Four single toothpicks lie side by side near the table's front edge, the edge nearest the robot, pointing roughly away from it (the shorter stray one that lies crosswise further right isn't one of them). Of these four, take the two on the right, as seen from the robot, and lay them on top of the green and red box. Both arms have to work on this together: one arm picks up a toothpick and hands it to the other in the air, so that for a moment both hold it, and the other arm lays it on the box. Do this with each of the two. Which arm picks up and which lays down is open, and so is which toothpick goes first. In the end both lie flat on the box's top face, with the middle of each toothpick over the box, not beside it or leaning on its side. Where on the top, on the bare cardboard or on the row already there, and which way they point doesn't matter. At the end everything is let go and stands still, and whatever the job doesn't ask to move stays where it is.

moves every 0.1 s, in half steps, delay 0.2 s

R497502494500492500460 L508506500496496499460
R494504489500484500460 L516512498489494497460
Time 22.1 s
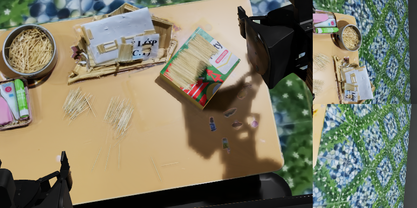C578 R554698342475559577595499532105e592662220 L451696272497557582600499504105e458635146

R488514475500474500460 L540522499484490496460e489522517
R480520464500466500460e572474500 L555530501482488496460e490530524
R490518470499478499460e557480502 L547522501487496496460
R491518472497480497465 L544520501491494494465
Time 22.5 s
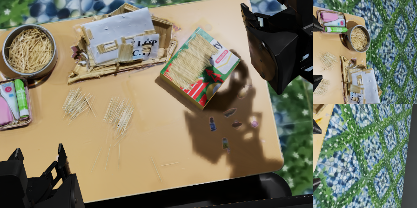C578 R551699339463558573589500545058e598660220 L456701271492565576599499511059e458638148

R480518464499476499481 L551534496487492496480e502524521
R480522458499474499493 L564542495484492496492e498528528
R487518470499484499500 L542526499491496497500
R490518473499484499500 L544526498493496496500
